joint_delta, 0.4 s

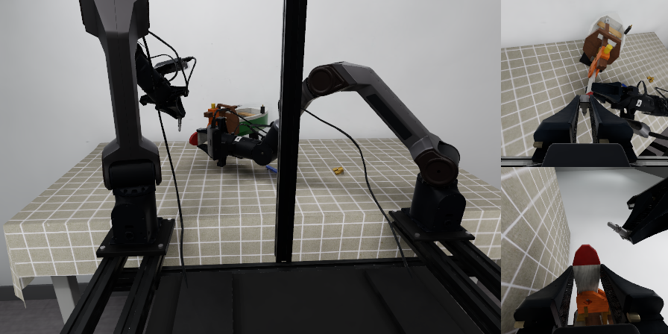R joints 52 141 -78 -1 -59 -89, 370 197 97, 59 81 2, -1 -2 100, 42. L joints 15 83 -53 -50 49 63, 349 255 180, 51 -43 -75, -40 -89 23, 15. Camera -560 126 375, 92 -8 -37, -8 -100 0

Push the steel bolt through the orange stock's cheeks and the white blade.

R500502500500500500496 L491627339518572274485
